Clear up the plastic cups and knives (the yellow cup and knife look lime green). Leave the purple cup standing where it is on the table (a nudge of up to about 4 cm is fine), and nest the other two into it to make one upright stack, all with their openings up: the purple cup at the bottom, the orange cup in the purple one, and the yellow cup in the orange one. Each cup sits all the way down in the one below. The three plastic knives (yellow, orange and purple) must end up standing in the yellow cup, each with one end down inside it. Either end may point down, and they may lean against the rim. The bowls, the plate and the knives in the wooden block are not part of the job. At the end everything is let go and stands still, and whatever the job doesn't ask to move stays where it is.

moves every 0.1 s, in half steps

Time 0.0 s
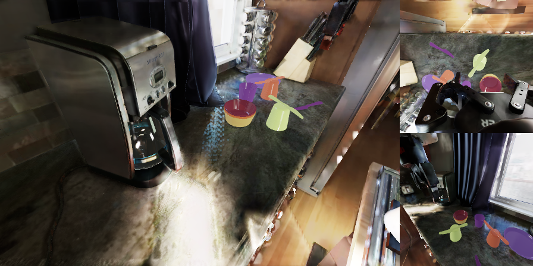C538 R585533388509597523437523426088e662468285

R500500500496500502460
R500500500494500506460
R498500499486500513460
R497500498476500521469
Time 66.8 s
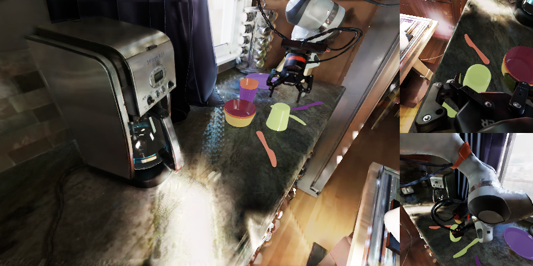C538 R574584404467569435411501546088e625473352

R501488494493498505500
R501486494494498506500
R501486494494498506500
R501486494495496504500
R499486493494496503500
R499486493494496503500
R500486491494496503500
R500486491494496503500
R500486491494496503500
R500486491494496503500
R500486491494496503500
R501490494495498504500
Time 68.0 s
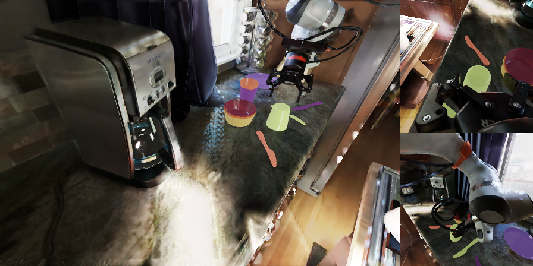C538 R574583404467567434411501545088e625474352

R502494497
hold
hold
R497498498
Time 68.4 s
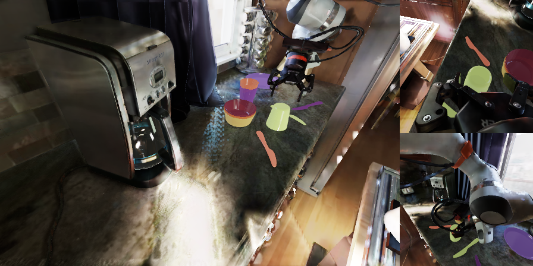C538 R575583404467567433411500545088e626474352

R497498498
hold
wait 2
R498504499
R498510496
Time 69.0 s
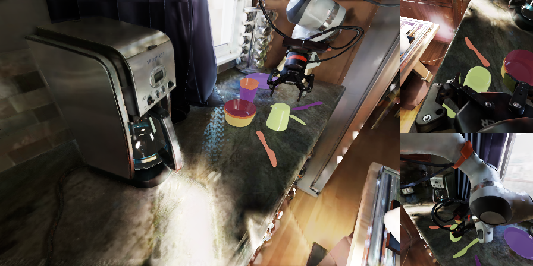C538 R574583404466566433411500545088e626474352

R497526494
R494540490
R494556487
R493566484
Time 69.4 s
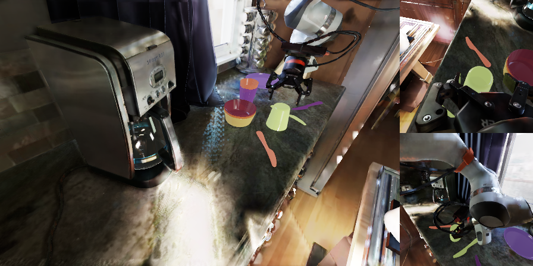C538 R574587402467564431410500544088e625475354

R491574483
R492576482
R493560484
R494542490506502497500
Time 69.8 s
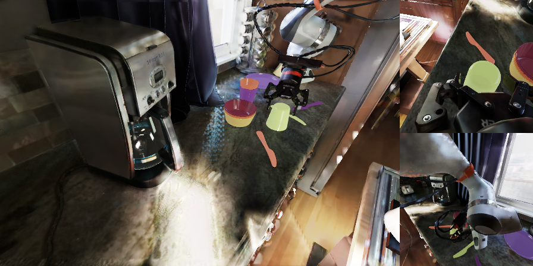C538 R573595400466564431410500544088e624477357

R497528494506502497500
R498520496506502497500
R498516496506502497500
R498516496506502497500
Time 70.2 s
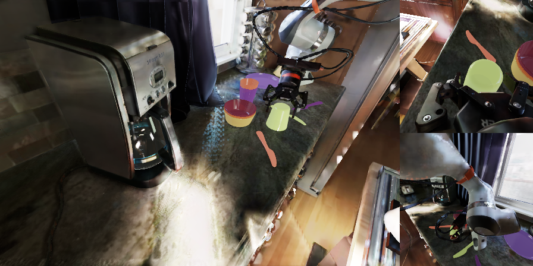C538 R573597400466564430410501544088e624478358

R498516496508502498460
R499514497508502498460
R499514497506500497460
R499512497506500497460
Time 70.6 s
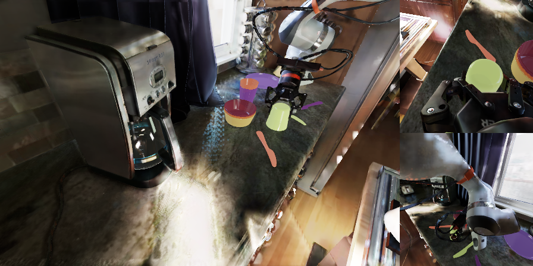C538 R573597400466564431410500544067e624478358

R499512497506500497460
R499512497506500497460
R499512497506500497460
R499512497506500497460
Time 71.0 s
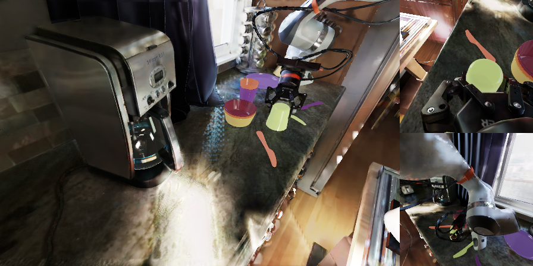C538 R573597400466564431410500544066e624478358

R499512497506500497490
R502514497506502497490
R504512498
R506512497
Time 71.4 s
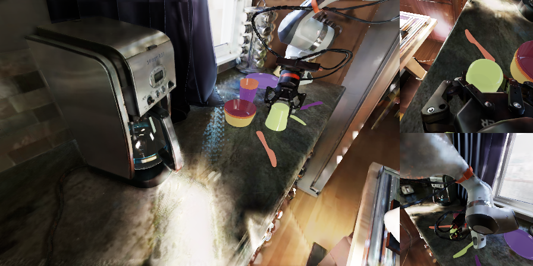C538 R572597400467565431410500544066e623478357

R505504499
R505496499
R505484499510502494490
R505474499516502493490
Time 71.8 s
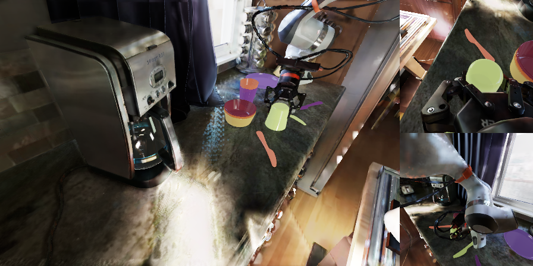C538 R571597400467566433410499544066e623477356

R508472498529502485490
R515470495538502478490
R520470489545502473490
R523468483549502470490
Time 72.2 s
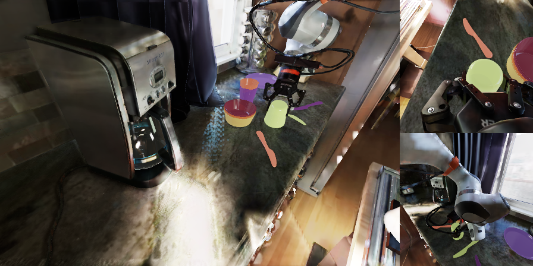C538 R571596402473580446410498543066e624471347

R528472479549502470490
R531474478551504471490
R532480479550504473490
R532484479550504473490
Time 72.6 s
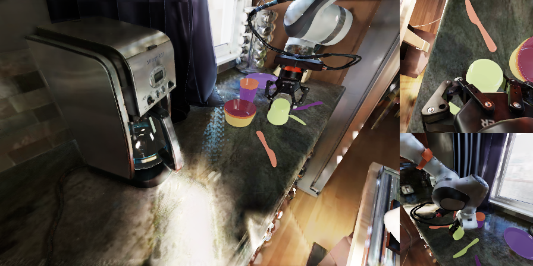C538 R573594401484594468410499543066e626465333

R531488481550504473490
R530490483550504473490
R527494485551504476490
R526496487551504476490
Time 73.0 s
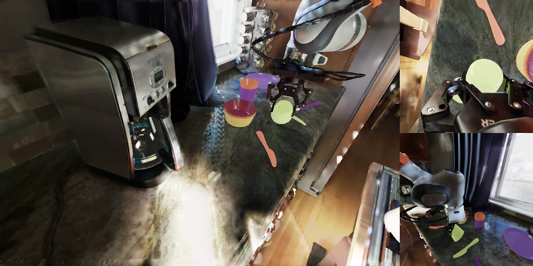C538 R575595400497600493410500543066e629462322

R525498489551504476490
R524498491551504476490
R522498494551504476490
R523498497551504479490
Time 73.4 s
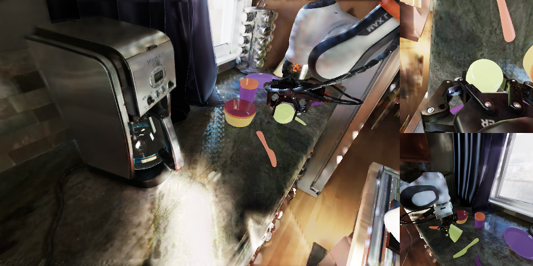C538 R576597399510598519409501542066e630461316

R522498501551504479490
R522500506551504479490
R520498509551506479490
R516498512551506479490
